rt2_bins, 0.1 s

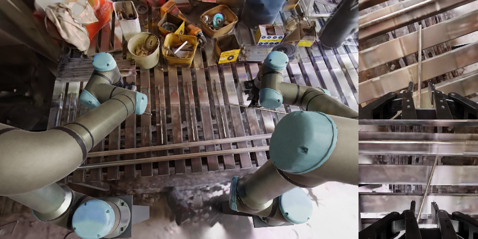R 466 -328 64, 0 -1 -100, 100 3 0, 31. L 503 285 66, 0 0 -100, -94 34 0, 30. Camera 13 50 976, 39 -3 -92, -7 -100 0

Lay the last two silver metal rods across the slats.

0 128 124 128 128 128 115 165 128 128 128 128 128 128 166
